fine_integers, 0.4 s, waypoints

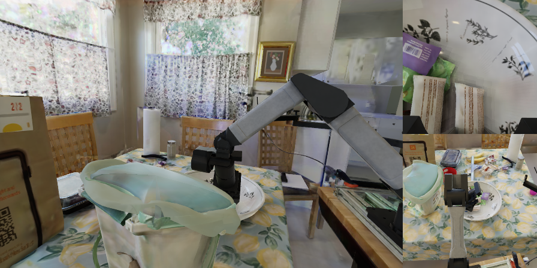R 415 -136 33, -10 -56 -82, -99 8 7, 38. Camera 423 456 405, 14 -97 -22, -99 -16 5
41487,-13568,3302,17895,-19026,4867,3772

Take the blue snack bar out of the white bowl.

42506,-13684,7732,17894,-19273,5311,3543
